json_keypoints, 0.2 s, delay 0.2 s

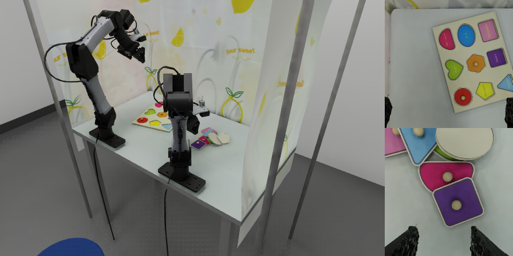R 220 -128 89, 36 -15 -92, -50 -86 -5, 45. L 274 267 325, 49 -1 -87, -3 -100 0, 94. Camera -633 -763 787, 67 51 -54, 60 -80 0
{"right": {"points": [177.2, -109.9, 199.2, 236.2, -100.1, 90.3, 203.7, -155.7, 86.8]}, "left": {"points": [215.0, 268.7, 429.8, 272.5, 210.0, 325.4, 276.2, 323.9, 325.6]}}

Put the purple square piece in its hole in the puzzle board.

{"right": {"points": [173.2, -108.3, 190.6, 232.4, -104.7, 81.5, 198.7, -159.0, 80.1]}}
